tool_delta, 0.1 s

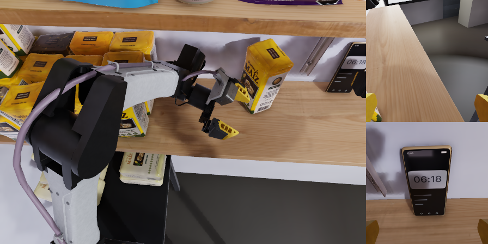R 466 411 347, 7 45 89, 100 1 -8, 93. L 117 452 277, 90 24 -37, -40 8 -91, 93. Camera 569, -5 87 50, 100 6 0

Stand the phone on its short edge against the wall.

R499499499500500500501 L500500500500500500501
